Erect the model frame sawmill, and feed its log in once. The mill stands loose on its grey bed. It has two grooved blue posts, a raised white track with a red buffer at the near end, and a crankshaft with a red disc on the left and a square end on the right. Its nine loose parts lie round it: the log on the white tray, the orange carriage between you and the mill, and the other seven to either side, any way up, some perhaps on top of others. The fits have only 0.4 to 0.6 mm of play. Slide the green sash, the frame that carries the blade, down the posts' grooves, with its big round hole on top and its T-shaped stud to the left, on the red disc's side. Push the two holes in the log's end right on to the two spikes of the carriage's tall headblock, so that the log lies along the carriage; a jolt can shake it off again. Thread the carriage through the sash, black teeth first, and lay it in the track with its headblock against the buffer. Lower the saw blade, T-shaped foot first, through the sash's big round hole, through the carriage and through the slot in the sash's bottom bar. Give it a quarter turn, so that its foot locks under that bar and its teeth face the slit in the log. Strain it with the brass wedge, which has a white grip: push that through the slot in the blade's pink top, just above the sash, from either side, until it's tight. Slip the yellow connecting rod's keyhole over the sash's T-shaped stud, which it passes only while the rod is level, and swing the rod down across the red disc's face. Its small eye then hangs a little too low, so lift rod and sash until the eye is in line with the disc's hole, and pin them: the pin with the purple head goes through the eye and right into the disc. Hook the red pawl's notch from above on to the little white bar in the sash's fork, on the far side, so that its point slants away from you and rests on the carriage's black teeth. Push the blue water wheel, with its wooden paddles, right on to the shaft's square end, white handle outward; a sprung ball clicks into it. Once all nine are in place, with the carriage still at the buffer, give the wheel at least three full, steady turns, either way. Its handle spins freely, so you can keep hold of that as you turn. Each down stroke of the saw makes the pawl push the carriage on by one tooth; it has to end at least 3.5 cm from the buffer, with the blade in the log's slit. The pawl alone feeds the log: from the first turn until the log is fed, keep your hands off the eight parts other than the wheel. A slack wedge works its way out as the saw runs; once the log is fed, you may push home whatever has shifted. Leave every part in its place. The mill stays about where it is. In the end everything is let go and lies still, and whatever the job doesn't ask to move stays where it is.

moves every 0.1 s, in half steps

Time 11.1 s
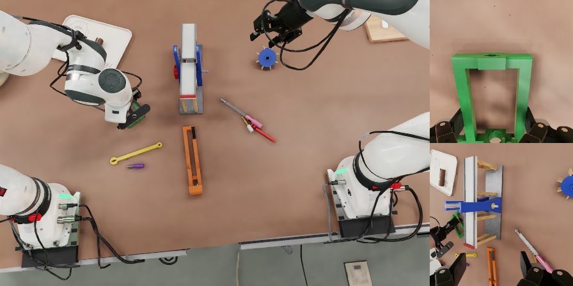C570 R532699403443582497581557510065e620599308 L412770384481596522424500435076e375609330

R487474489524454496475 L461410490502480504490
R475470488525450494492 L426414477501466508490
R467468485527450494500 L401426463501456510490
R459470486527450494500 L394438452499452510490
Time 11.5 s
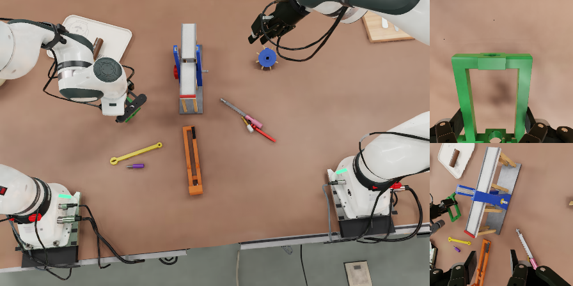C570 R528695401445583494577554536048e621599308 L406761384476595519436500423076e372605322

R453472488527450494500 L394446446499448510490
R447476487525450494500 L399452443499446510490
R443480489525450494500 L405454441499444510490
R437484490525450494500 L411456440499442508490
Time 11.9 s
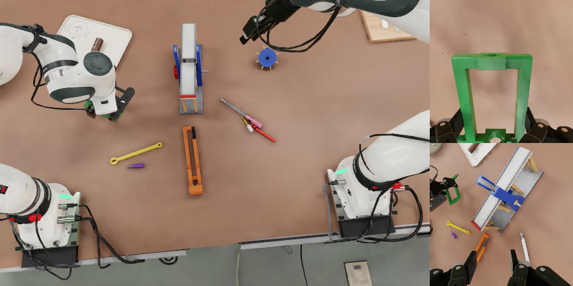C570 R521689398447585492565547560048e620599309 L393756379468594511458497409076e369602313

R432486492527448492500 L415458438499442508490
R430488494527448492500 L419460435499442508490
R426486493525448494500 L424464433497442508490
R424486493525450494500 L430466429497442506490
